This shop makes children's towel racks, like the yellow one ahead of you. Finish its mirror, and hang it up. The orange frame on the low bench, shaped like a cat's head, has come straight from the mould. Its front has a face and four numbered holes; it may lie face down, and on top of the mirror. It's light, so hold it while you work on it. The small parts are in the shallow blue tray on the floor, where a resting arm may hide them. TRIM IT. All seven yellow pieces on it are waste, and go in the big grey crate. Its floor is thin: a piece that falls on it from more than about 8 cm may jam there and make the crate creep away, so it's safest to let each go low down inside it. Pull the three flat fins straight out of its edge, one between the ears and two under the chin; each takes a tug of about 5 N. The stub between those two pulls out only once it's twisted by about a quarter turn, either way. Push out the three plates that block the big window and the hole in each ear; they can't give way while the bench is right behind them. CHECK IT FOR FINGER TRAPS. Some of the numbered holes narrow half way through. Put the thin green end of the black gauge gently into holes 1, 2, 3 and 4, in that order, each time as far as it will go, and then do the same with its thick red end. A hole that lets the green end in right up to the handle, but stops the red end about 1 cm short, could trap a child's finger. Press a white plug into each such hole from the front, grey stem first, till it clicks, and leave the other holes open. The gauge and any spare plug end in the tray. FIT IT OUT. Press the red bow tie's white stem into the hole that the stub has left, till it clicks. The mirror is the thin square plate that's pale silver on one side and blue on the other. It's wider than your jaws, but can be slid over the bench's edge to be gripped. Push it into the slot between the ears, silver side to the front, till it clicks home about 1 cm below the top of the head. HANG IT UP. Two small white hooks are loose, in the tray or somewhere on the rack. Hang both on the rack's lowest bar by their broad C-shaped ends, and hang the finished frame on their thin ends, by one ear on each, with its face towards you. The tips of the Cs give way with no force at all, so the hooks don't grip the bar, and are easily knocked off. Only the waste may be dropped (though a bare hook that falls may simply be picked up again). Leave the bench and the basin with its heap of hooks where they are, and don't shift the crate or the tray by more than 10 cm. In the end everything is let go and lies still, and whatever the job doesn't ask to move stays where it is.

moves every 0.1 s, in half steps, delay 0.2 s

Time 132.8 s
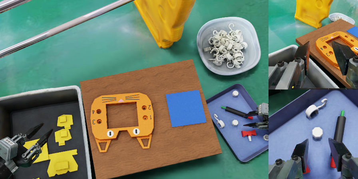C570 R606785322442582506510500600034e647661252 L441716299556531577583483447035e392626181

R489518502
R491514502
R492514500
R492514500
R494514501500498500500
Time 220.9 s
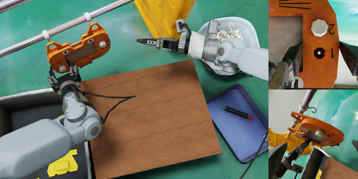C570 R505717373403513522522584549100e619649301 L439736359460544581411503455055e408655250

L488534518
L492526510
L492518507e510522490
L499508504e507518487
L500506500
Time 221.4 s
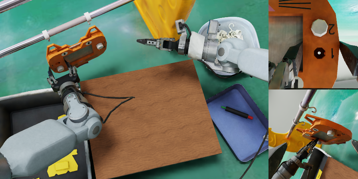C570 R505717372403512522522584549100e619649301 L435742362458540581411501454055e412660251

hold
hold
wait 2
L501500504
L500502508
L495504515
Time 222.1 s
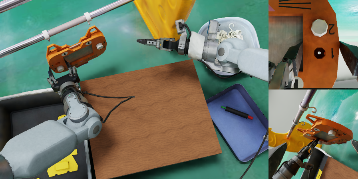C570 R505717372403512522522584549100e619649301 L435743362458541581411501454055e413662250

L491504521502502498490
L489502524e506512493
L485500521e506512493
L488502518
L490502516
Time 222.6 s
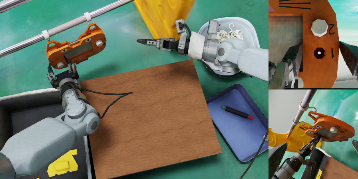C570 R505717372403512522522584549100e619649301 L434744367460540582411502455055e414663250

L491502514
L490500516
L494500511
L496500509
L495502511
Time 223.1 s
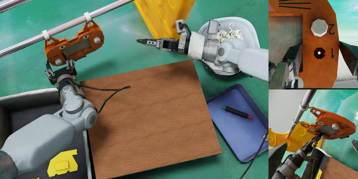C570 R505717372403512522522584549100e619649301 L432745370459540582411502455055e415664250

L493502513e507510497
L491500512e507510495
L494502507
L497504503
hold
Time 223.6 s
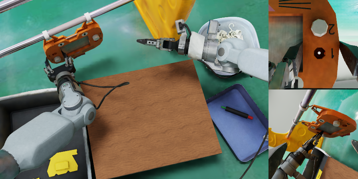C570 R505717372403512522522584549100e619649301 L431745373459540582411502455055e416666250

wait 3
L500502498
L501506496
L501508494
L502508492
L504506491
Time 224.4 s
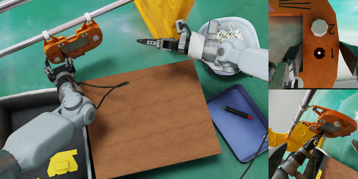C570 R505717372403512522522584549100e619649301 L431747372459540582411502455055e417666250

L505506489
L505504487
L505504487
L504506491
L502508492e505512489
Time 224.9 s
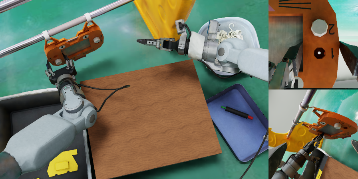C570 R505717372403512522522584549100e619649301 L432747371459540582411502455055e417667249

L501508494e505512489
L499512494
L501512496
L499514496
L500500500500500500490
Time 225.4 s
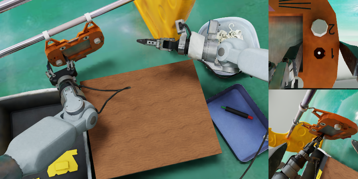C570 R505717372403512522522584549100e619649301 L432747370459539583411503455055e417668248

L500500500
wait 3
L501502496
L501502496
L503502495
L502504492498500500490
L502502492
L501502494
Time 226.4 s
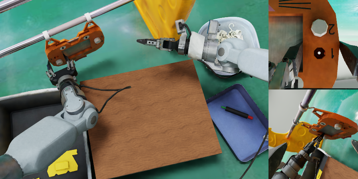C570 R505717372403512522522584549100e619649301 L433747370459539583411503455055e417668248

L503502497498500500518
L501502496498500500518
L500502498500500500515
L498500498500500500505
hold
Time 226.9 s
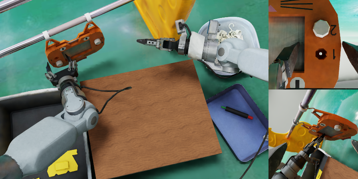C570 R505717372403512522522584549100e619649301 L433748370460540582411503455071e417668248

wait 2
L502502492
L505502485
L521494462
L531488443e485508464
L527492459e492510470
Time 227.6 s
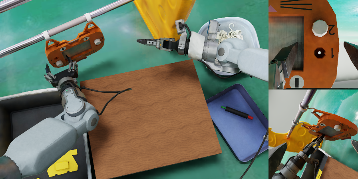C570 R505717372403512522522584549100e619649301 L434747366459540582411502454071e416668246

L524492464
L518482465
L522484464
L521490468
L516490475
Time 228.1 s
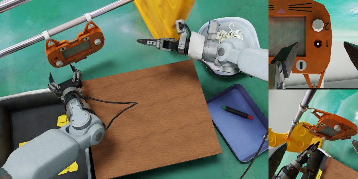C570 R505717372403512522522584549100e619649301 L439743357459540582411503454071e413669241

L513494480
L510494484
L507496485
L507496485e500508484
L507496485e502510482
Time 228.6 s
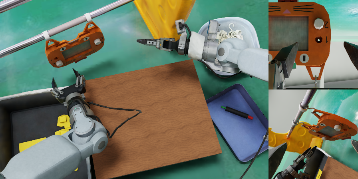C570 R505717372403512522522584549100e619649301 L442741352460540582411503455071e412668239

L507496485
L504496491
L503498495
hold
hold
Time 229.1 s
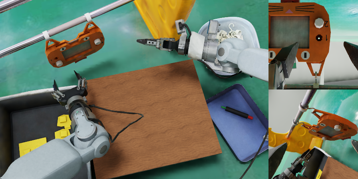C570 R505717372403512522522584549100e619649301 L443740350460540582411503455071e412669237

hold
hold
hold
hold
hold
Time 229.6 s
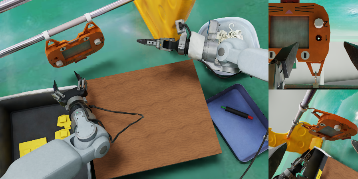C570 R505717372403512522522584549100e619649301 L443740350460540582411503455071e412669237

hold
hold
hold
hold
hold
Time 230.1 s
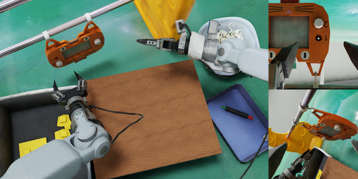C570 R505717372403512522522584549100e619649301 L443740350460540582411503455071e412669237

hold
hold
hold
hold
hold
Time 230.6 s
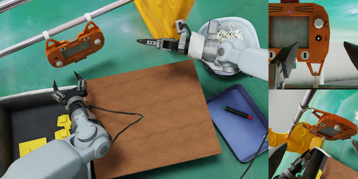C570 R505717372403512522522584549100e619649301 L443740350460540582411503455071e412669237

done
